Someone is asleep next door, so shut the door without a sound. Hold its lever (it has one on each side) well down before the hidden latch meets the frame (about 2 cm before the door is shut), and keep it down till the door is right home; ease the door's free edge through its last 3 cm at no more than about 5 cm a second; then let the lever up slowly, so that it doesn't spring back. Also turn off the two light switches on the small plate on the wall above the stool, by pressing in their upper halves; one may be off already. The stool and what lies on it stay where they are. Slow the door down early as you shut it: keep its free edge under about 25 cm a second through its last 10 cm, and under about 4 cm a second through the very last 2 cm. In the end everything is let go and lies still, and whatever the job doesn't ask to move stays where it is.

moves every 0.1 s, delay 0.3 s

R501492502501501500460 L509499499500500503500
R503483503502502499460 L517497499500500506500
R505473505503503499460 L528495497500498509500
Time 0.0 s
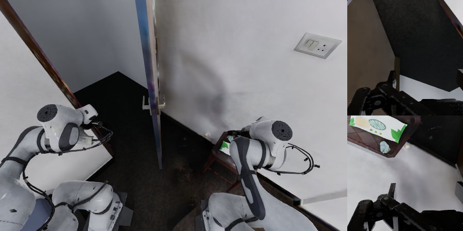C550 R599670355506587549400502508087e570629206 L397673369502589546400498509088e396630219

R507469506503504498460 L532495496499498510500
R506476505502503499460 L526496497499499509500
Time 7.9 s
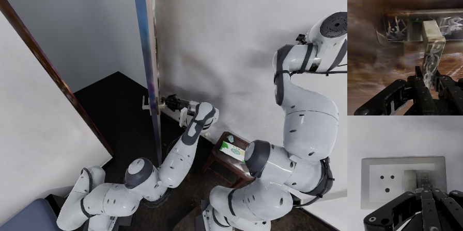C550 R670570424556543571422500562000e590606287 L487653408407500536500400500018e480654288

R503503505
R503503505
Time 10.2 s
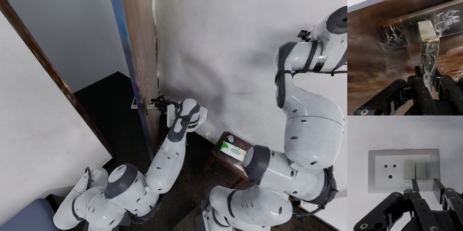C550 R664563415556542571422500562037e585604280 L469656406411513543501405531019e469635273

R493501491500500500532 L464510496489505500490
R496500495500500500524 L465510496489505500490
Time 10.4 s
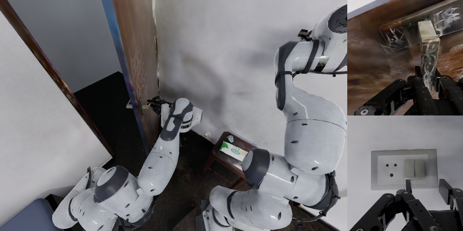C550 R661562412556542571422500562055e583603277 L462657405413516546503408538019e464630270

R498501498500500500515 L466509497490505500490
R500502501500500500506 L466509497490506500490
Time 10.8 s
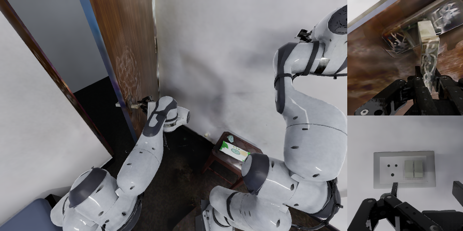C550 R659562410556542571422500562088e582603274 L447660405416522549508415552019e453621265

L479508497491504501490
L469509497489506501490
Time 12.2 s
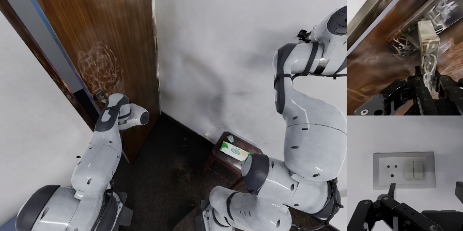C550 R659563410556542571422500562087e582603274 L403662413430529565526426562019e439613258

L466503511501504500490
L466503512501504500490
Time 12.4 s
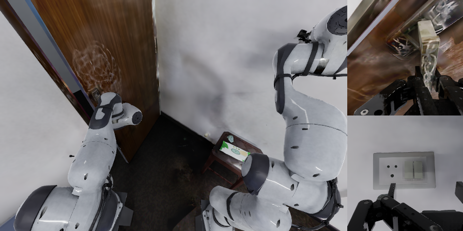C550 R659563410556542571422500562087e582603274 L397662416433529568529426561019e439613260

L466503513501505499490
L467503513500505499490
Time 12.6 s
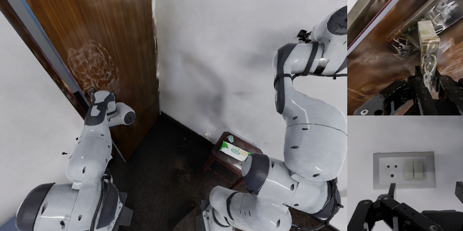C550 R659563410556542571422500562087e582603274 L390662419435529570532426560019e439612264

L468503514500504499490
L468502515501504499490
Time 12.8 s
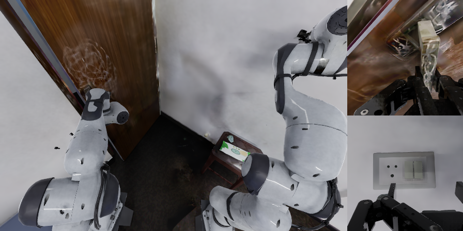C550 R659563410556542571422500562087e582603274 L383662422438529573534426558019e438610269

L468502516501504499490
L474502514501504499490
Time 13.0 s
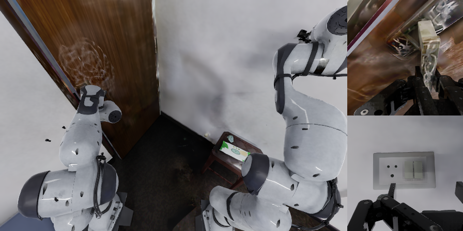C550 R659563410556542571422500562087e582603274 L378662425441529575536427557019e435609273

L480502510501503499490
L489502506
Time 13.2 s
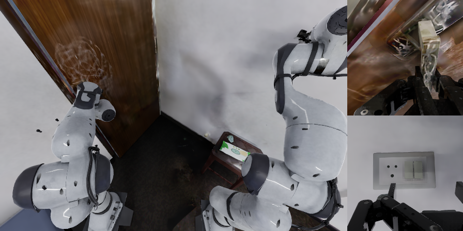C550 R659563410556542571422500562087e582603274 L370662429444529578539426556019e428606279

L492502504501501499490
L492502504
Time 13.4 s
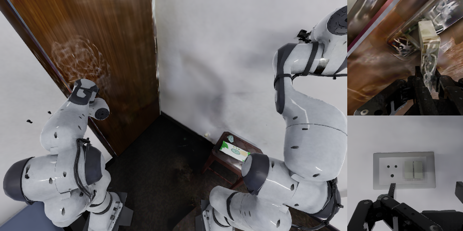C550 R659563410556542571422500562087e582603274 L365662432446529579540426554019e423604283

L491502505500501499490
L492502505
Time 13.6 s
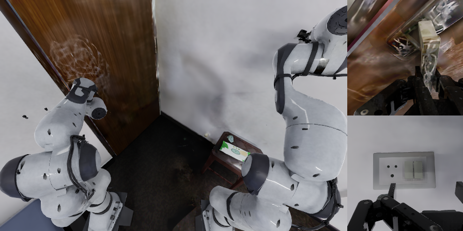C550 R659563410556542571422500562087e582603274 L364662433447529580541426554018e420604284

L494502504501501498490
L495502503
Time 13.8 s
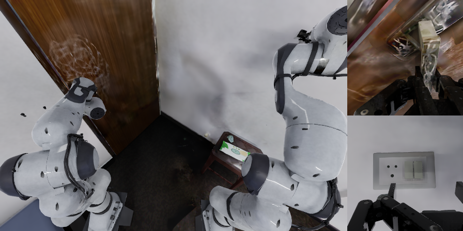C550 R659563410556542571422500562087e582603274 L362663434448529580542427554019e418604285

L495502502
L495502502500500499490
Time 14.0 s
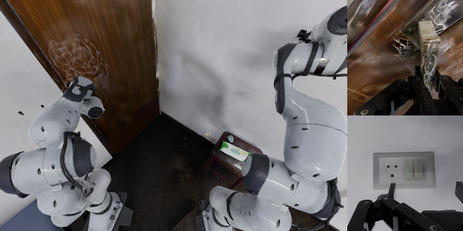C550 R659563410556542571422500562087e582603274 L361663435449529581542426553019e416603286

L495502503
L495502503501501499490
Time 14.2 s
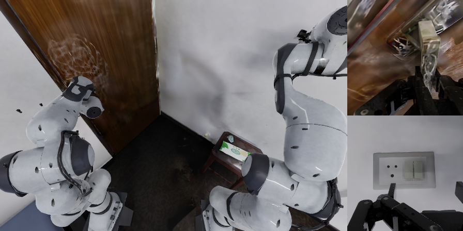C550 R659563410556542571422500562087e582603274 L360662436449529581542426553019e415603287

L495502503
L495502503
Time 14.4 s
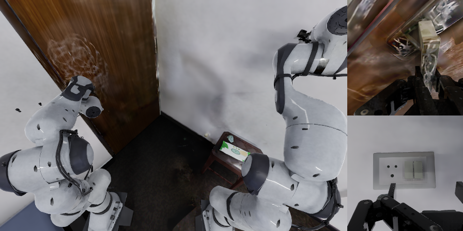C550 R659563410556542571422500562087e582603274 L359663437450529581543426553018e414603288

L496502502
L496502502500500499490
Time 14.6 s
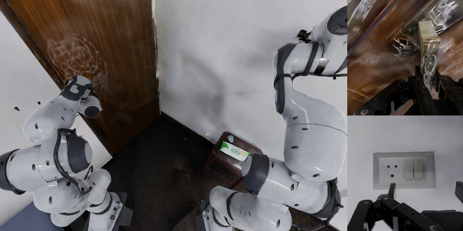C550 R659563410556542571422500562087e582603274 L358662438451529582543426552019e413603288

L496502502
L495502503
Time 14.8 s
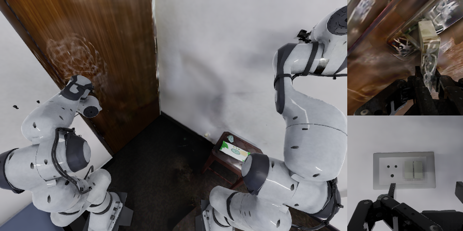C550 R659563410556542571422500562087e582603274 L357662438451529582543426552019e412603289

L496502503501500498490
L496502502
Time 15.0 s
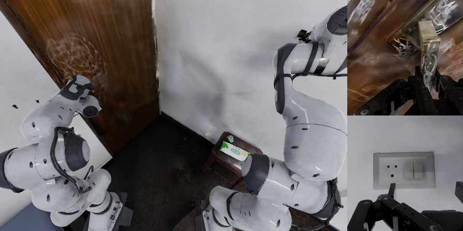C550 R659563410556542571422500562087e582603274 L356663439451529582544427552019e411603290

L497502502
L497502501500500499490
